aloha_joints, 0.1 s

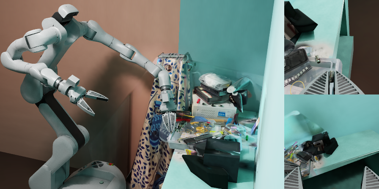R joints -123 15 13 -167 19 -30 11, 344 -265 301, 92 1 -38, -10 -96 -28, 119. L joints -4 28 69 -63 -18 20 -41, 658 -7 99, 31 -56 -77, -95 -24 -20, 9. Camera 1074 -1599 916, -33 88 -34, 94 35 0
[-0.063, 0.485, 1.204, -1.107, -0.321, 0.354, -0.711, 0.07, -2.147, 0.267, 0.222, -2.917, 0.335, -0.515, 0.196, 0.99]

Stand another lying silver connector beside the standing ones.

[-0.041, 0.645, 1.216, -1.366, -0.246, 0.343, -0.625, 0.05, -2.147, 0.267, 0.222, -2.917, 0.335, -0.515, 0.196, 0.99]
